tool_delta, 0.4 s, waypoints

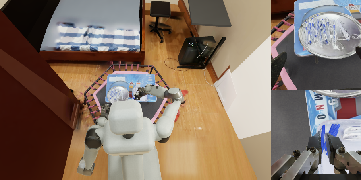R -10 1493 686, -45 89 5, 14 1 99, 12. L -280 1392 584, 5 57 82, 100 1 -7, 100. Camera 1535, 0 88 47, 100 0 0

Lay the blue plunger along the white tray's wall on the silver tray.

R496506533499500502499
